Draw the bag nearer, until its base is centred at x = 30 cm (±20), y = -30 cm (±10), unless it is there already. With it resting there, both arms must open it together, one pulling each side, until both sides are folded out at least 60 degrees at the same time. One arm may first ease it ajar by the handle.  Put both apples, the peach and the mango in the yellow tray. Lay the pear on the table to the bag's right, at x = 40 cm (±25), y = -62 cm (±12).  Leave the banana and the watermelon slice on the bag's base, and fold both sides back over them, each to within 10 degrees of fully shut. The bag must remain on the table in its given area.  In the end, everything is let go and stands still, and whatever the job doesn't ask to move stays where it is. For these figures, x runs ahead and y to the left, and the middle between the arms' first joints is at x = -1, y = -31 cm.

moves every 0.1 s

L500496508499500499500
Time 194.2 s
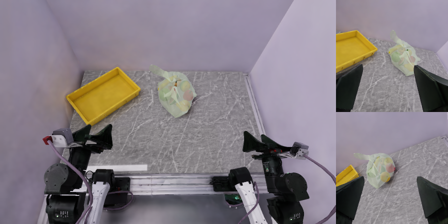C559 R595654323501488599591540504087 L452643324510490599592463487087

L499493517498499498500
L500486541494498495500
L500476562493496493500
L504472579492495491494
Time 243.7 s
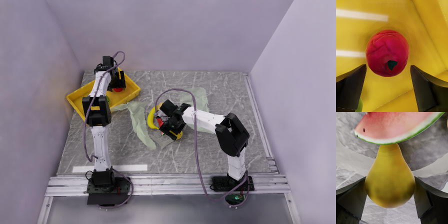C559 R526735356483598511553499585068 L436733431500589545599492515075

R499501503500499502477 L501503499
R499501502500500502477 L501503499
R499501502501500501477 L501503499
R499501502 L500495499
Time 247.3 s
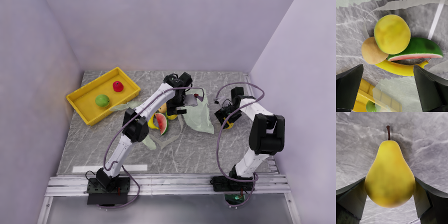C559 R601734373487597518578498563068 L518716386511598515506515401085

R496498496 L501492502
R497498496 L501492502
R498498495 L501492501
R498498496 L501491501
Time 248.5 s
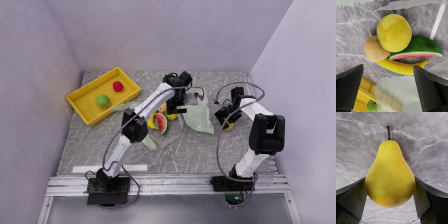C559 R600734372486598516577501563068 L518714387513598517506517402085

hold
R500500501501500500520 L502510500
R500500501501500500520 L503519500
R500500501501500500518 L506537500
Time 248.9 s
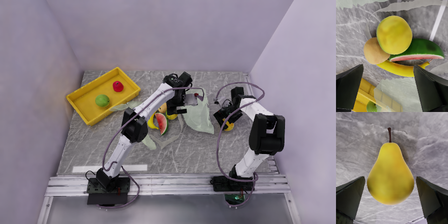C559 R600734372486598516577501563085 L518717387512598517506516401085

L508549500
R500492500 L511545504
R500484500 L512537509503499497500
R498463502 L513525510504499496500
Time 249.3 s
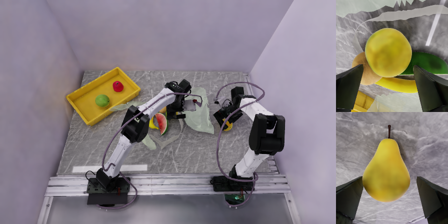C559 R600734372486598516577501563086 L518729387511598515506515401085

R496442503 L511525506502499498500
R488442509503498507482 L505524501
R480453510505495515482 L503522497
R471476512504493523465 L501522495497499502500
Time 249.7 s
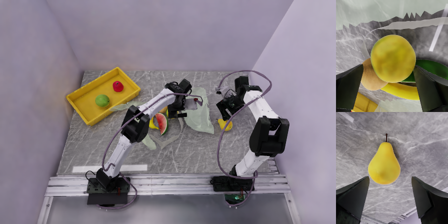C559 R597718378479595522576501565067 L521730390515597520507519402085

R467490516504491528478 L500522494497499502500
R463495525507489531463 L499522494496499502460
R462499532509489533478 L499522493496499503460
R459500537512487535466 L499518494497499502469
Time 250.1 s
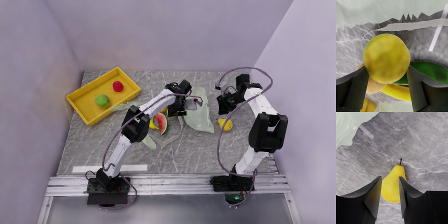C559 R588717383456587523569516571028 L521732390514597520507519402062

R457498541515487537480 L500516494497500502484
R457510536514489531478 L500507494498500501484
R458521530513492524493 L500498494498500501485
R466525519510495515500 L499477494500500499490
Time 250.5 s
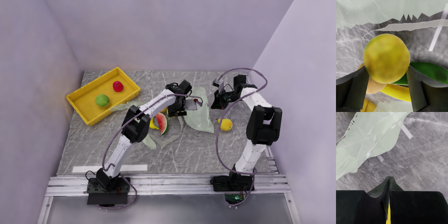C559 R576722394431567526555526579000 L521732390514597520508519402061

R473526510506497510500 L499455494501500498490
R481516506504498506500 L488434496503499497490
R490507505503500505500 L477415498505497496490
R495503502501500504500 L455410499505493496490
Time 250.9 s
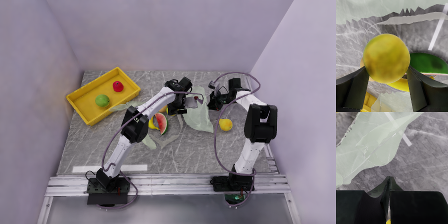C559 R572727396428563527552524582000 L519723389513597520508519402061

R495503499499500504500 L437403501506490496490
R496503497498500503500 L421403505507487495490
R496503497498500503500 L416408505507487496490
R496504496498500503500 L413424502506488498490
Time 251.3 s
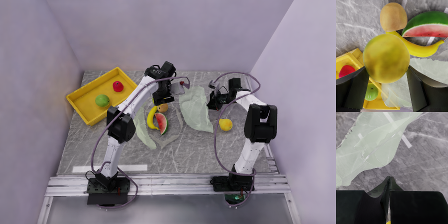C559 R571727396427562528552525582000 L500704392513596526522522405061

R497504496 L412439498504490499490
R498503497 L410456497502491500490
L406468496501491501490
L406481496500492501490
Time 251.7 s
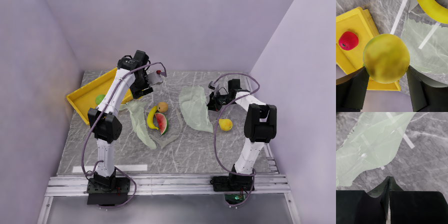C559 R571728395425561527551527581000 L472693395508595529537524410061

L410488497500493500490
L413495498500494499490
L416498501501494499490
L418502503502494498490
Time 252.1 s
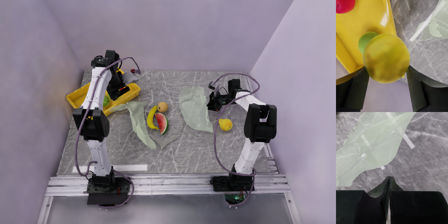C559 R571728395425561527551527581000 L442697395502597523549519415061

L420505506503495498490
L421512507502495498490
L421520509499495498490
L424526510498494499490
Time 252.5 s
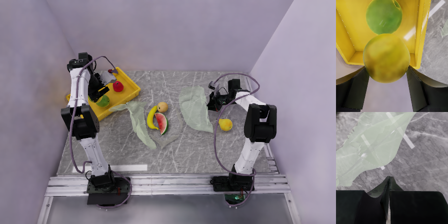C559 R571728395425561527551527581000 L412705395500598520561516423061

L427524513500494499490
L449528509502498499490
L468532508504501500490
L488534507505504500490
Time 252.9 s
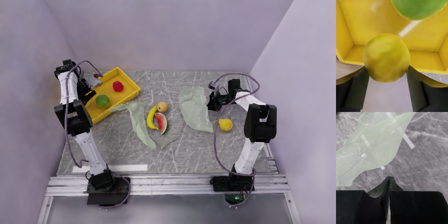C559 R571728395425561527551527581000 L394717396498599517568514428061

L499533509505505500490
L500520513508504500490
L499510515509504501490
L499505514508503500490
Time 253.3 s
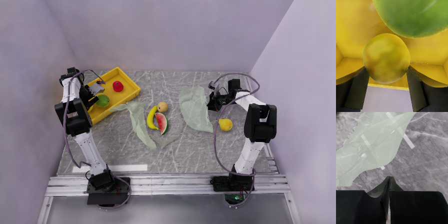C559 R571728395425561527551527581000 L393730395498599516567513427061

L501509512507504500490
L501508511506504499490
L502508510505504499490
L502508510504504498490
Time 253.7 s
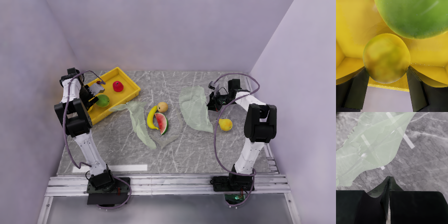C559 R571728395425561527551527581000 L393730395497598518567515427061

L502508510504504498490
L502508510504504498490
L502508509503503498490
L502508509503503498490
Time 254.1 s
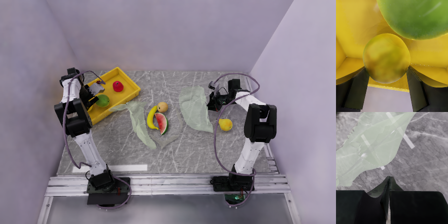C559 R571728395425561527551527581000 L393730396497598518567516427061

L503508508503503498490
L503508507503504498490
L503508507502503498490
L503507507502503498490
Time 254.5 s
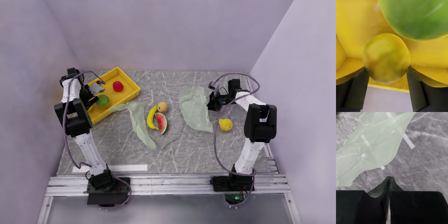C559 R571728395425561527551527581000 L393730396497598519566516427061

L503507506502503498490
L503507506502503498490
L503507505502503497490
L504508504501503497490
